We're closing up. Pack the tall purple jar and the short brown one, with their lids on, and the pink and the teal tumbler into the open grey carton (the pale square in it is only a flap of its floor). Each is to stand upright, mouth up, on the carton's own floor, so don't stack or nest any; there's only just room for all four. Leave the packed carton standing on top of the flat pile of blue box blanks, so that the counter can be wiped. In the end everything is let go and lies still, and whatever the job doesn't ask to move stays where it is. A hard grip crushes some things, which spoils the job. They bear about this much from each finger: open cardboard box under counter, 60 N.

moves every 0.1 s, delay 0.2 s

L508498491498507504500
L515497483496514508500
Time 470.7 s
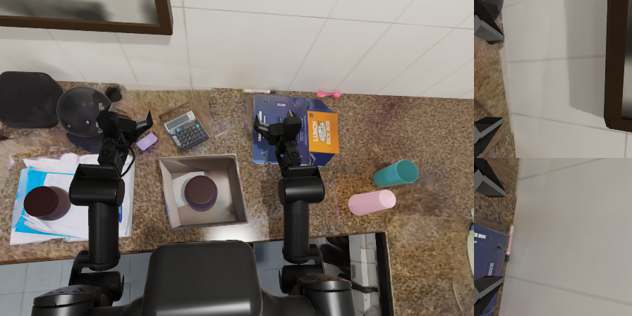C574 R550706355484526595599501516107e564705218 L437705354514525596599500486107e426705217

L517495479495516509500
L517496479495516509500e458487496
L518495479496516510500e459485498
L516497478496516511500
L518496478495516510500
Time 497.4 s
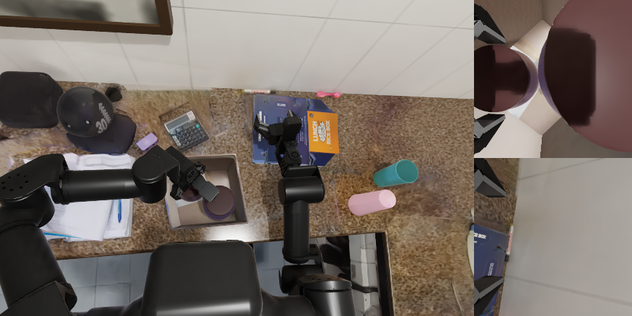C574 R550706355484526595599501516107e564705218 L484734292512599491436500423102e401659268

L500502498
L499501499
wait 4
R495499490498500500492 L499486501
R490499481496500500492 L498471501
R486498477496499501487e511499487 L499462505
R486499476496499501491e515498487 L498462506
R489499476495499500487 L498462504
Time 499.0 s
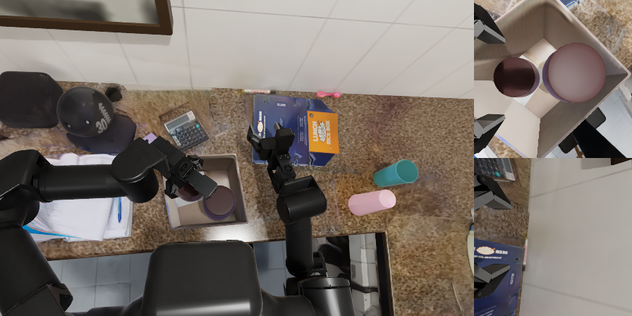C574 R541704338483536592599506516080e567705210 L483711289519598490440504420098e395651267

R486497476496499501487e502499491 L504496476497489485483
R487498476496500501491e504499491 L504496476497489485489
R488499477496499500487 L504497476496488485483
R487499476495499501491 L504497476496488485488
R487498476495500501487 L504497476496489486483
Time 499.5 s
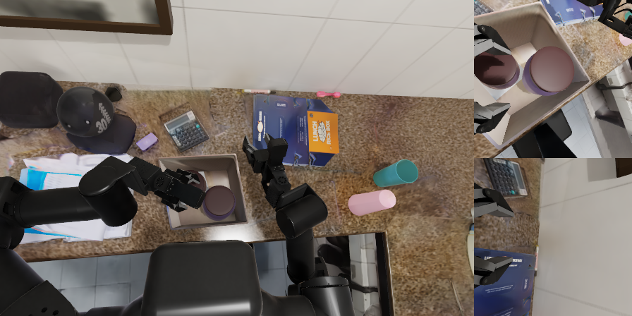C574 R534704325482544588598507516059e567705205 L486706278550587492462514408071e383659251

R487497477496500501491e499500493 L504497476496489486489
R486497477496499501487e502499494 L504497476496489485483
R489499477496499500491 L503498476496489485488
R493499486498500501495 L499501484497493493493
R492499487497500501491 L499502485497494494489
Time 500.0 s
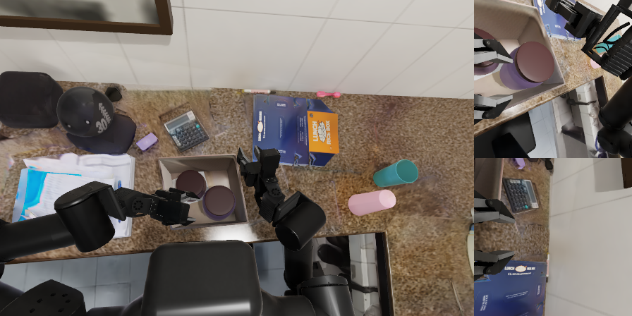C574 R528703315481551584598510516042e565705202 L489703268571571499483516403049e375662235

R492499485497500500492e502500499 L503497486498493491490
R492497486498499501495e507499499 L501500484497493492493
R498501492 L500501490498496496500
R498500494498500500492 L500501491497498496489
R497500493498501500492 L501499493499497495490
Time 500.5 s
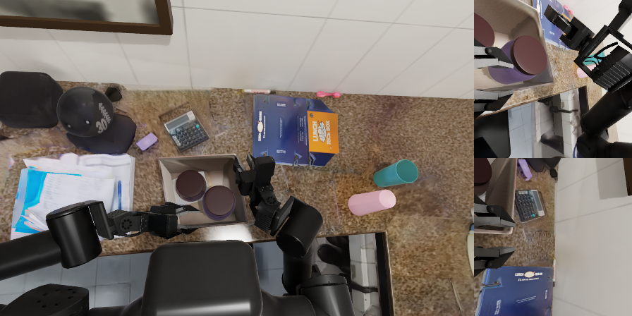C574 R523702308479554582598512517032e564705200 L490702260580560506497513401035e369656223

R496498494499500501495e512498501 L499501493498496496494
R496499493e519497502 L500501492498497497500
R499502494499500499500 L501500493499497496500
R496500493 L501500493499497496500
R496500494498500500500e510498503 L500502493498497497500
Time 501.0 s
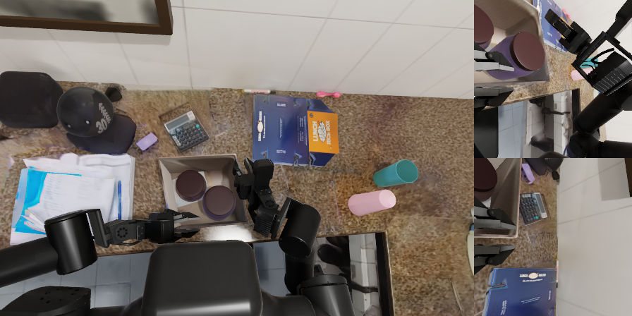C574 R522702305480556581598513516025e566704200 L491701257584553510504511401025e367653219

R497500496e512498505 L500502496
L499502498
hold
hold
hold
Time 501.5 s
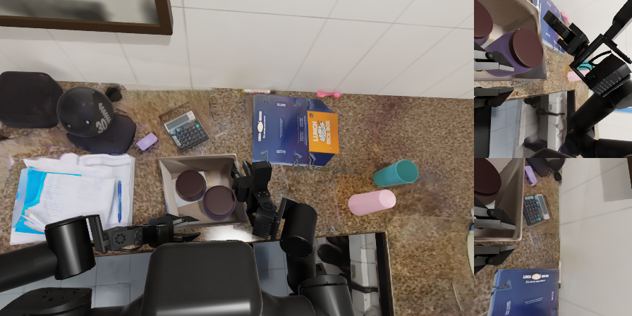C574 R521702303480557579598513515025e569704201 L491701255586551511507509401025e366651218

hold
R499510505 L493511501500500504500
R499518509 L488520500499500506500
R499516505e522494501 L491515499499500505500
R498513503e520495503 L493513499499500504500
R498513505 L493513499499500504500
R497513505 L493513500499500504500
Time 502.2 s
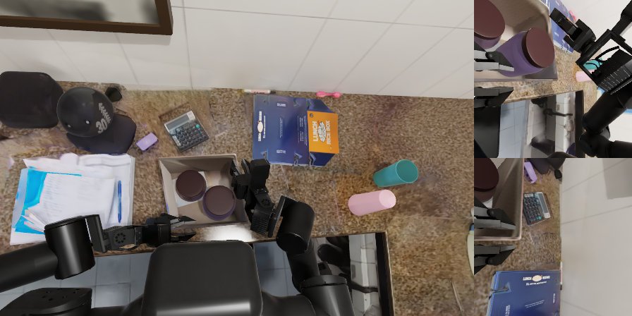C574 R521707306480557580598513515025e574703201 L487707256582556511506510401025e366651217

R499507503 L496507500
R499505502 L497506500500500502500
R499506503e508497502 L497506500
R499507503e508497502 L497506499499500502500
R499507503 L497507499499500502500
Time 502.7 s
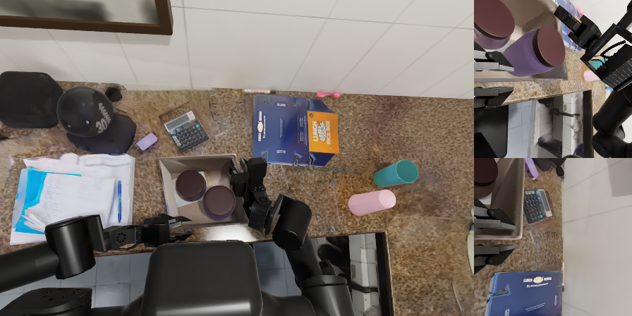C574 R520711308480557580598513515025e577702202 L484712256579561511506510401025e366651217

R498506503 L497506500500500502500
R499506502 L497506500500499502500
R500504501 L499504500
R500502500500500500475 L500501499500500500475
R499501500500500500475 L501500499500501500475
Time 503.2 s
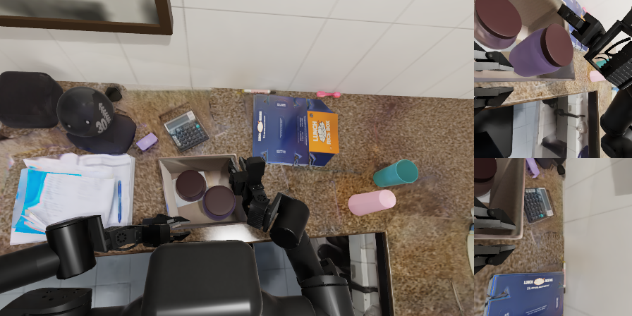C574 R520714310480557580598513515025e579701202 L482715256576564511506510401025e366651217

R499501500500500500487 L500500500500500500487
R499501499500500500494 L500500500500500500495
R499501499500500500494 L500500500500500500495
R499501499500500500494 L500500500500500500495
hold
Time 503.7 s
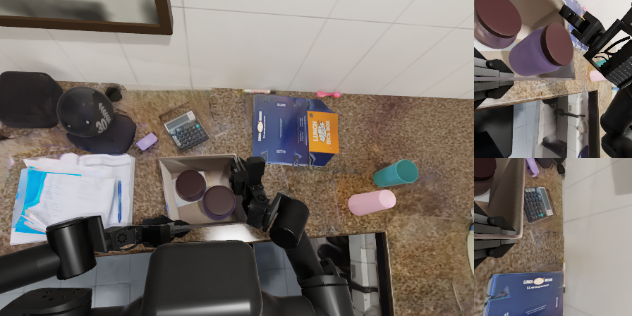C574 R520714310480557580598513515007e579701203 L482715256576564511506510401006e366651217

hold
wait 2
R500491501 L501491502
R501482503 L501481504
R503476513 L504477514
R506474522 L506478523
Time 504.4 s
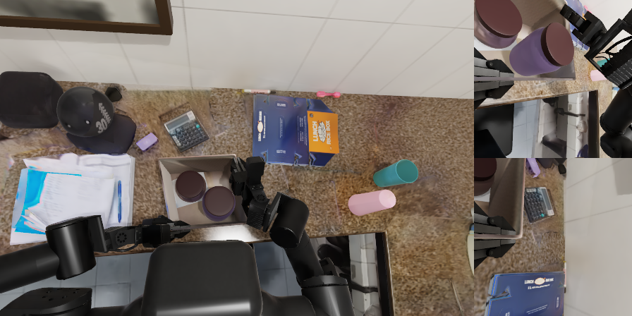C574 R520714309480558579598512515007e578702204 L482714255576564510506508400006e366651217

R506480521 L507483521
R504486516e505498518 L505488516
R503490511e508497514 L504491511
R503491509 L504492510
R503492508 L504492509
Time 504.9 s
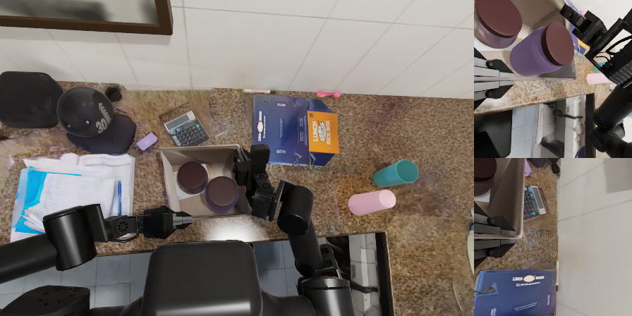C574 R522707316480558579598513515007e576702212 L484708262576564510506508401006e368653221

R503492508 L504492509
R503491508 L504492509
R502493506 L503493507
R501494504e504498505 L502495504
R500496502e505498503 L501496503
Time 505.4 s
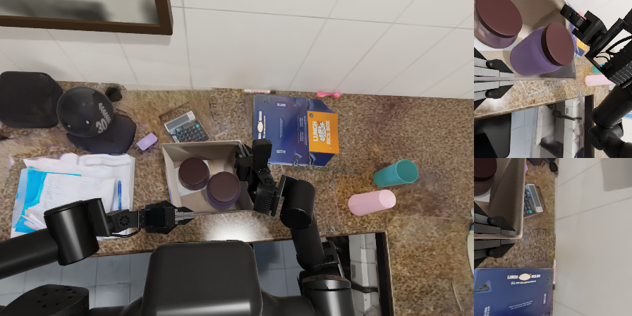C574 R523705319480558579598512515007e577702216 L485706265576564510506508401006e369655223

R501496502 L502496503
R501496502 L502496502
R501496502 L502496502
R500496502 L501496502
R500497501 L501497502
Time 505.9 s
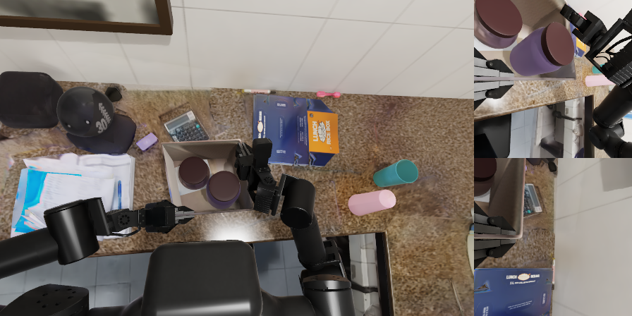C574 R523705319480558579598513515007e578701217 L485706265576564510506509401006e369656223

L501498501
hold
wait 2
R507498511500502500494 L505497514500502500495
R515496522500503500494 L509494527500504500495
R519493528500504501494 L512492534501504500495
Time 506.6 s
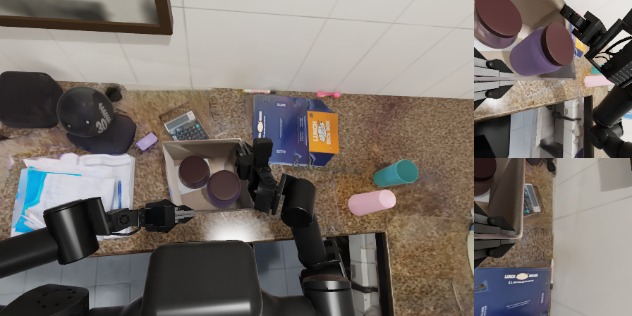C574 R524704320481557580598513515007e578701218 L486705266576564510506509401006e370657225

R520493528500504501494 L514493534501503500495
R522494527500503500494 L516494532500503500495
R523494527501503500494 L518494531500503500495
R525494525501503500494 L520495530501503500495
R526496524500503500494 L521496529500503500495
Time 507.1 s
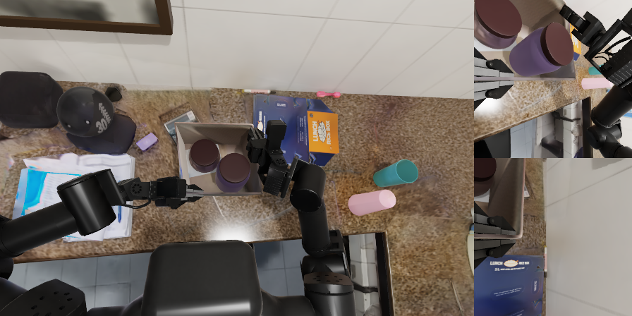C574 R534701333485557581599513508007e580699226 L493702281577564505499509400006e379667237

R527497523500503500494 L523496527500503500495
R528496522 L525497525
R530497520500502500494 L527497523500502500495
R531498519 L528498522
R531498518 L529499520500502501495
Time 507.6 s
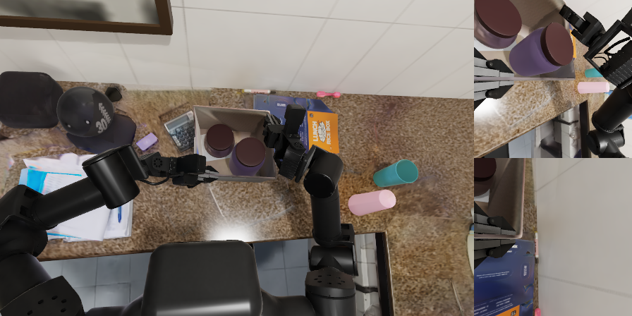C574 R550700344490557581599514503007e586695232 L506700295577564501494509401006e393672253

R532498517500501500494 L530499519
R532499516 L530499518
R531499515500501500494 L530500517
R532499515 L530500517500501500495
R532499516500501499494 L530500518
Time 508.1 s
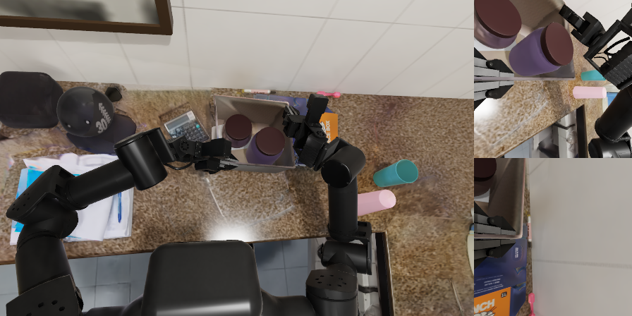C574 R566699352491557582599514501007e593689235 L521700304577564499492509401006e408673264

R532499516 L530500518501501501495
R532499516500502500494 L530499518
R532499515 L530500517500501501495
R532499515 L531500517
R532498516 L531500518500501500495
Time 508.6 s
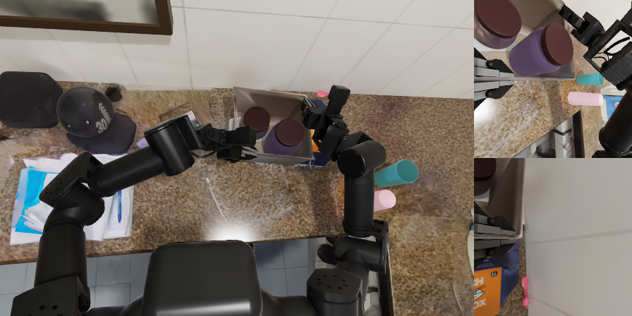C574 R581699359493557582599514499007e599684237 L535700312577564498490509401006e422672270

R532499516500501500494 L530500518
R531499515 L529500517500501501495
R528499514 L527500515
R519499510500501499494 L518500511
R513505506 L512506507e512490505
